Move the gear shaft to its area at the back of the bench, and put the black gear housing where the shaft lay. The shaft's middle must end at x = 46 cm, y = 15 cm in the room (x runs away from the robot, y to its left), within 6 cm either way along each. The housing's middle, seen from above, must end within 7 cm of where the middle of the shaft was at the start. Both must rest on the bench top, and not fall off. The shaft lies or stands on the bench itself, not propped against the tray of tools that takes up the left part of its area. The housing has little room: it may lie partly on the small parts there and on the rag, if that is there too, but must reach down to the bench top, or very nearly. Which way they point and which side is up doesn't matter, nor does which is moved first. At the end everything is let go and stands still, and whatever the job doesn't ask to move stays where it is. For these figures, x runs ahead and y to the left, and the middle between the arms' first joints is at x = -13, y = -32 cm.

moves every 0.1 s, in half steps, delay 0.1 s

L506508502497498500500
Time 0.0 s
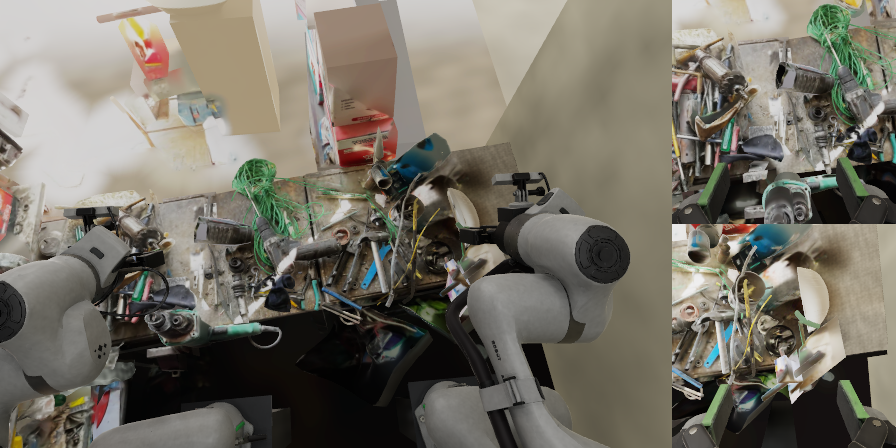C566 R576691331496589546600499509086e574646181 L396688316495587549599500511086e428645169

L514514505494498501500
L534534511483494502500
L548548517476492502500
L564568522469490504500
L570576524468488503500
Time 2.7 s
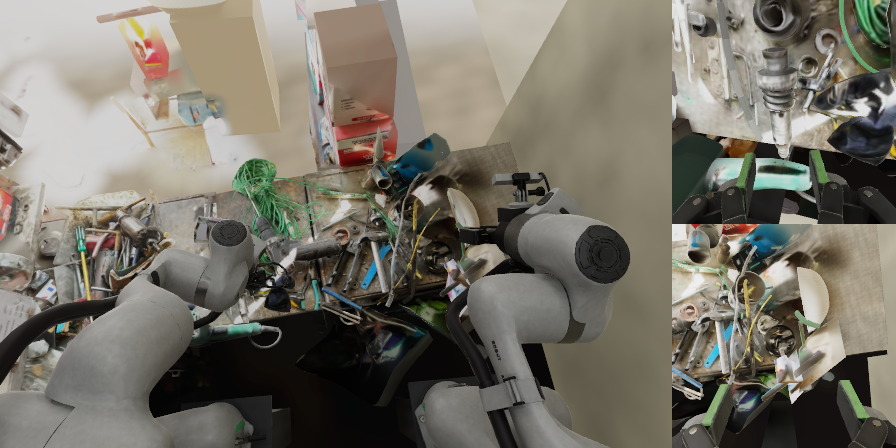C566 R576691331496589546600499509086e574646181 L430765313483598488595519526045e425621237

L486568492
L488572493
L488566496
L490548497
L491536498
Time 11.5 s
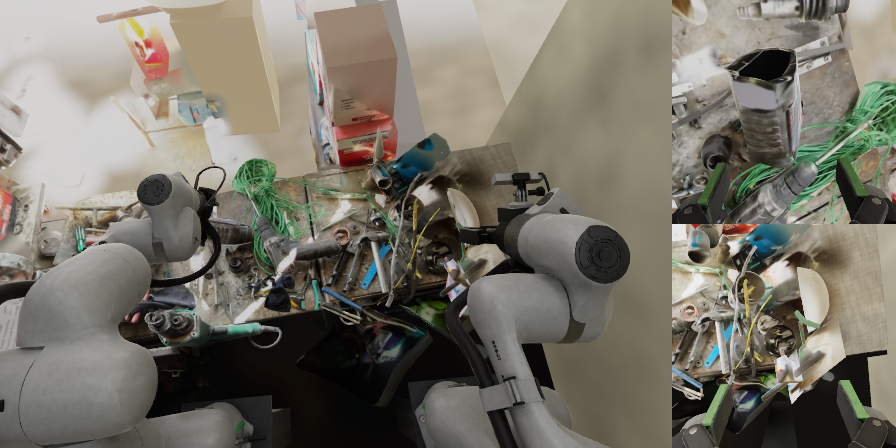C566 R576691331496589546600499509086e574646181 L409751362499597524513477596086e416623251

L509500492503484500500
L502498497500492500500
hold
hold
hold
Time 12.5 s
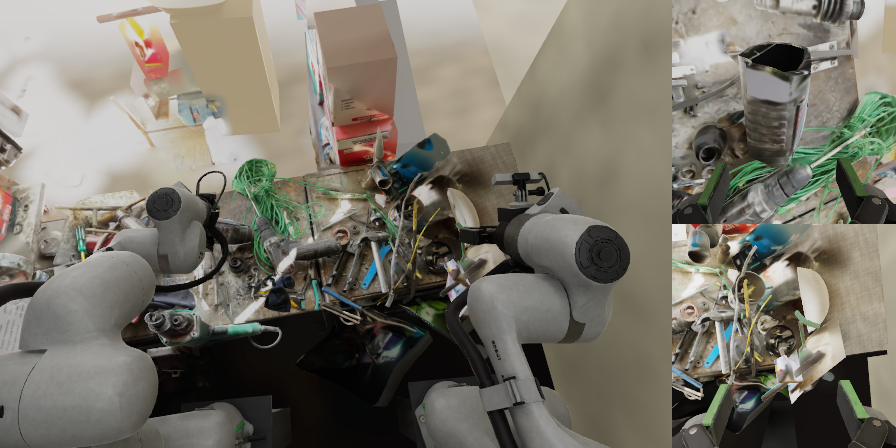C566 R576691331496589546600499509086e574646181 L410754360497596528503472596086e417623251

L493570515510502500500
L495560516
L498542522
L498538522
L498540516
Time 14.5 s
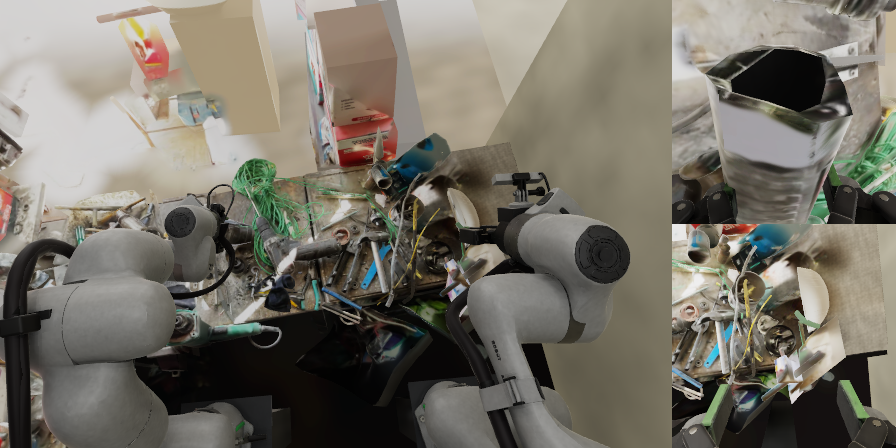C566 R576691331496589546600499509086e574646181 L409777366497594533503467594060e414633272

L500456497497500500490
L501430493494500501490
L502410474484502501490
L506410459476502502490
L514422440464502500490
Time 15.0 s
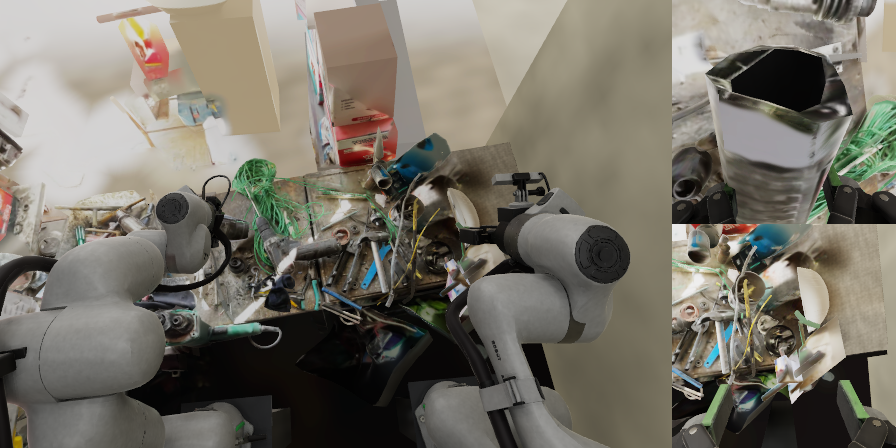C566 R576691331496589546600499509086e574646181 L410761362497597524504476597060e415627260

L518434431458502502490
L525460416452504500490
L526474408449504501490
L528490402449502501490
L528494405450502502490
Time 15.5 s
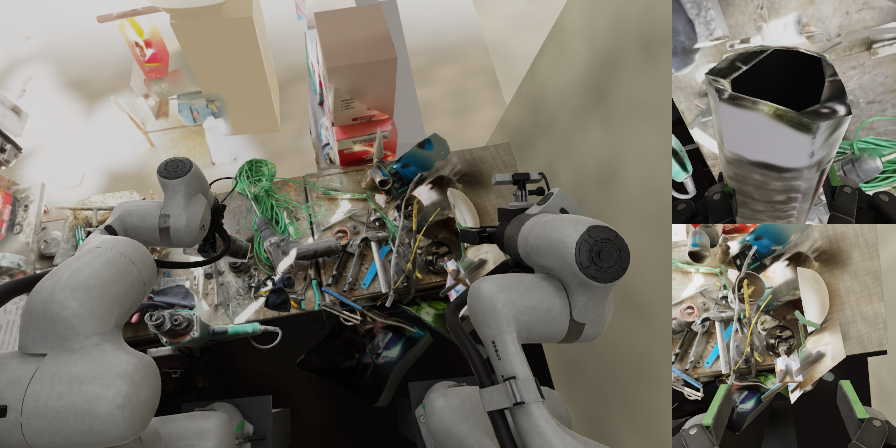C566 R576691331496589546600499509086e574646181 L416752342496599486507515599060e418623250

L527508410455502503490
L524514410459502501490
L516528424473502502490
L510538435483500502490
L503550454493500502490
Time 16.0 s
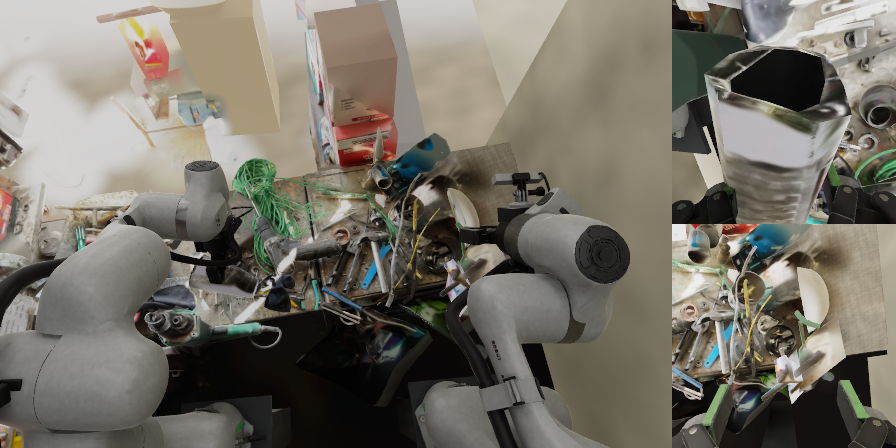C566 R576691331496589546600499509086e574646181 L422756320495588453509547588060e419625255

L499554466
L495546484
L494538488
L495524496
L495516496
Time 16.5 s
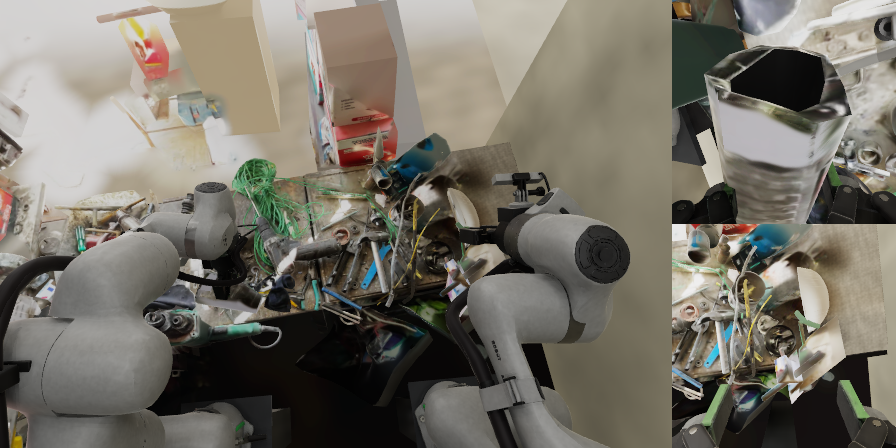C566 R576691331496589546600499509086e574646181 L423768314495587451509549587060e419626259

L495504496
L494498498
L496496499
L496496499
L496496499
L497498498
L497498498
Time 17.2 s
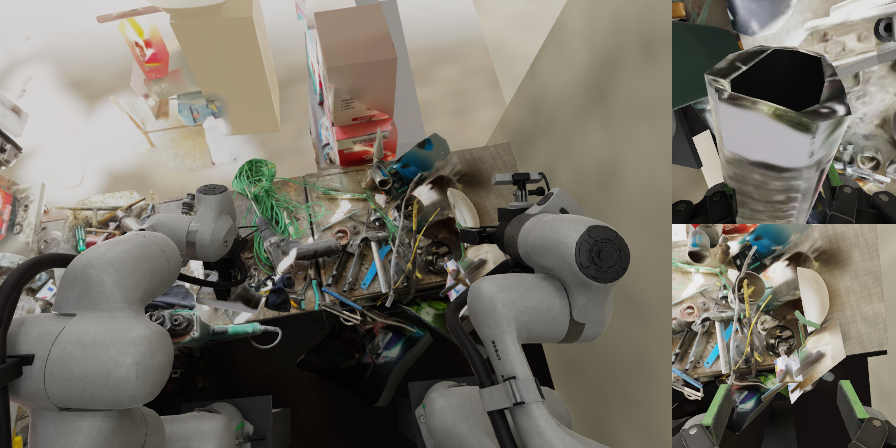C566 R576691331496589546600499509086e574646181 L422769314494587451509549587060e419627260

hold
hold
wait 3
L500506500
L500512500
L500516500
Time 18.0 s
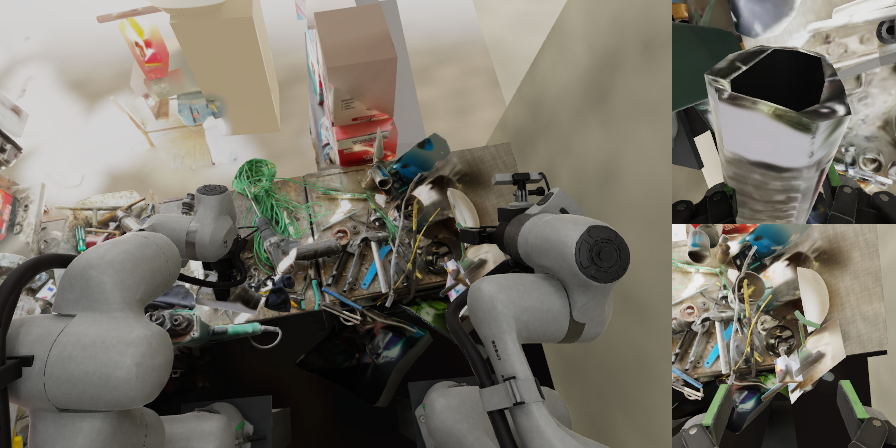C566 R576691331496589546600499509086e574646181 L422770313494587451508549587060e419627261

L500516503
L500516503
L500514503
L500516503
L500514503
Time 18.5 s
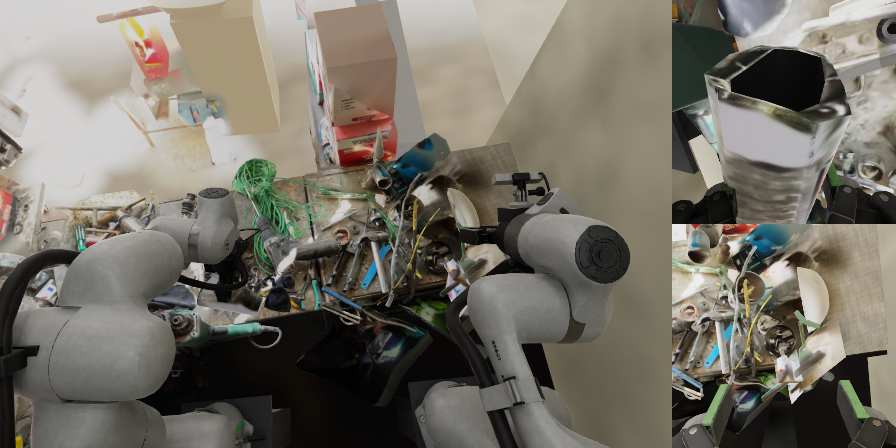C566 R576691331496589546600499509086e574646181 L422773313494587451509549587060e418628263

L500514503
L500514503
L500516503
L500514503
L500516503
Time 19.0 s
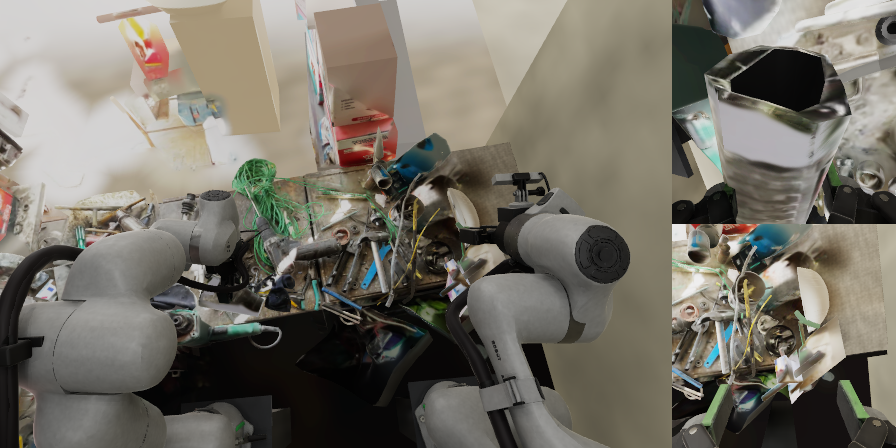C566 R576691331496589546600499509086e574646181 L422776313494587451509549587060e418629265

L500516503
L500516503
L500500500
hold
hold
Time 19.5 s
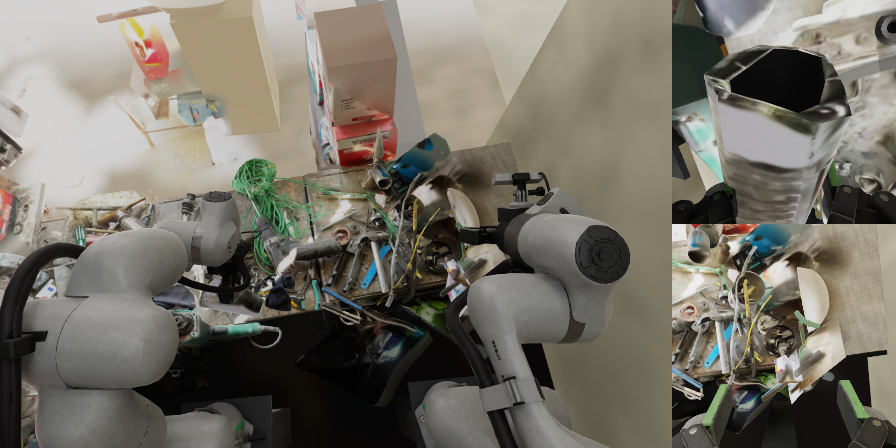C566 R576691331496589546600499509086e574646181 L422777313494587451508549587060e418630266

hold
hold
hold
L502502501500500500518
L502500501500500500518
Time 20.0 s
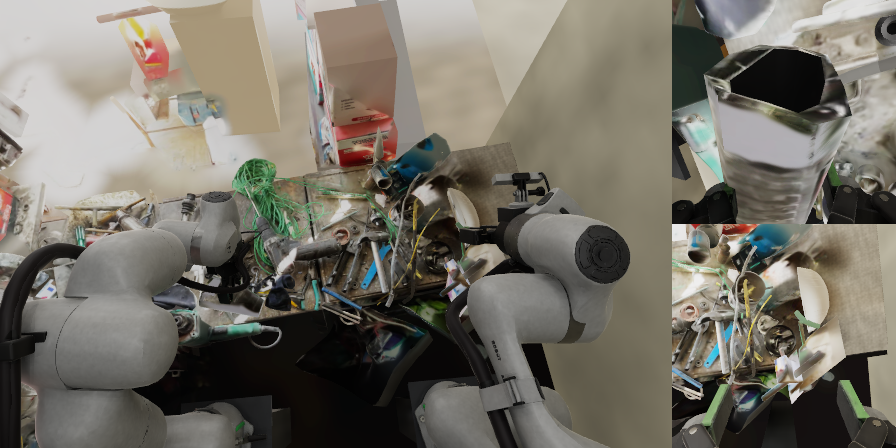C566 R576691331496589546600499509086e574646181 L422777313494587451508549587060e418629266

L502500501500500500518
L502500501500500500512
L500496503
L501490506
L502468517
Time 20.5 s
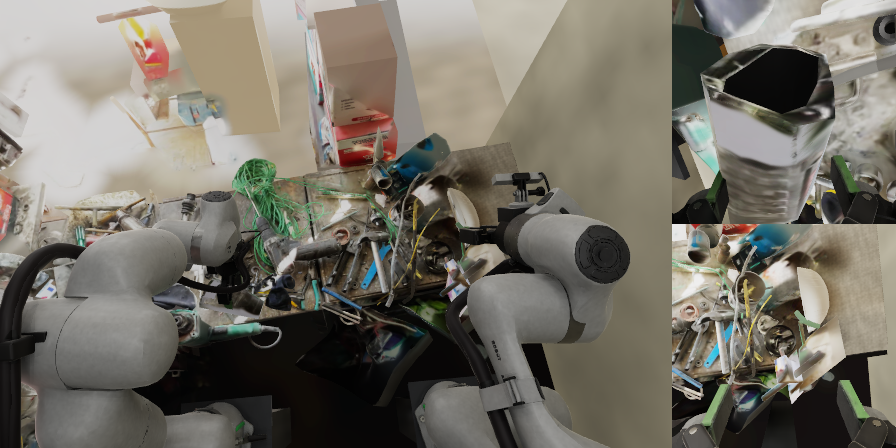C566 R576691331496589546600499509086e574646181 L422777314494587452508549587078e418629266

L503450525
L505428536
L507422541
L505414542512502507500
L502410540523504513500
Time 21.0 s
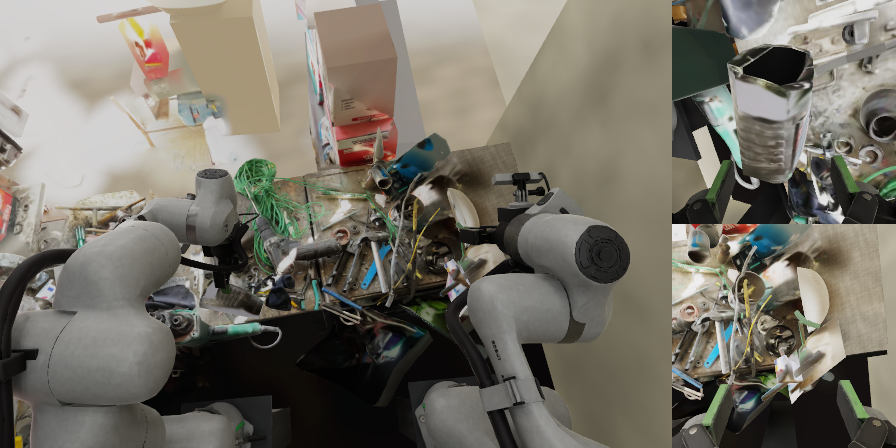C566 R576691331496589546600499509086e574646181 L423762323493588453508547588078e419627259

L500408530535506520500
L496412528540506521500
L495440519531504516500
L497462510520502510500
L495490506508500506500
